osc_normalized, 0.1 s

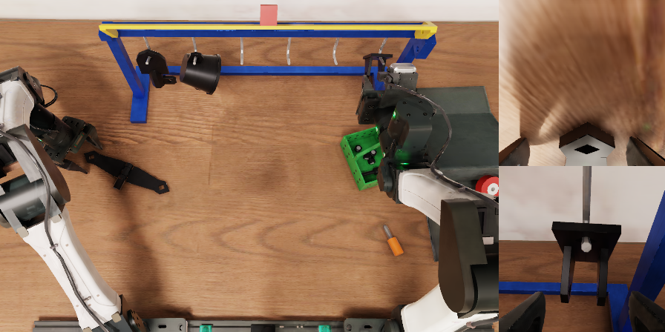R 486 -232 166, 96 1 -27, 2 -100 1, 56. L 379 394 14, -15 -33 -93, 92 -40 0, 61. Camera 42 35 898, 34 -1 -94, 0 -100 0

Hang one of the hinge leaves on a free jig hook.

[-0.036, 0.000, 0.022, 0.001, -0.006, 0.004, -0.18, 0.000, 0.000, -0.002, 0.000, 0.000, 0.000, -0.29]
